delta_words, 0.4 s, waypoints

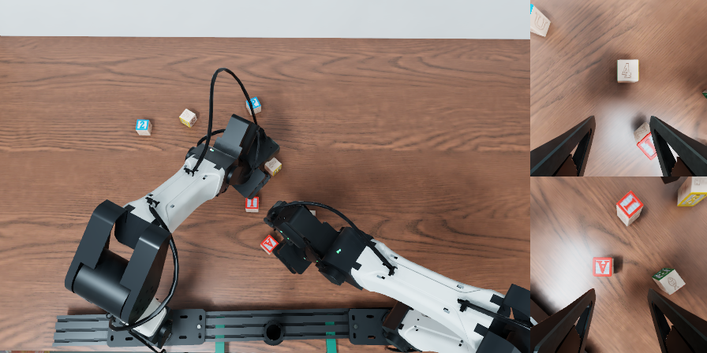R 53 815 150, -30 91 27, 68 1 73, 63. L -33 825 305, 27 93 26, 72 -1 -70, 63. Camera 892, 0 94 34, 100 0 0

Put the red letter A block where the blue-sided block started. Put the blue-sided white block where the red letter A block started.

R left 18 down 3 near 14 tipaway 1 cw 1 open 1 L right 27 up 4 away 25 tipaway 1 tipright 1 open 1
